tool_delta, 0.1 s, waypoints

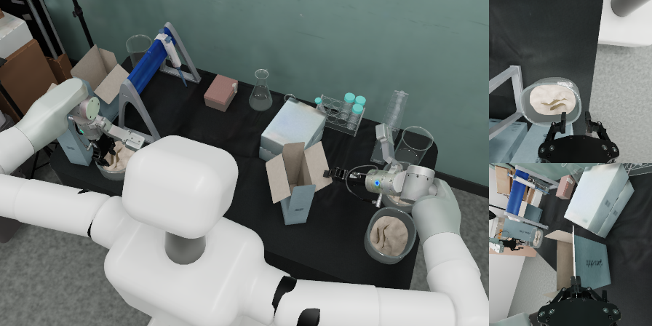R 226 1031 644, -66 57 49, 70 71 10, 1. L -406 1121 761, 4 100 6, -32 7 -95, 34. Camera 1255, 0 83 55, 100 0 0

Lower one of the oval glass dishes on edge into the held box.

R500500500499500500499 L491503504500499500501
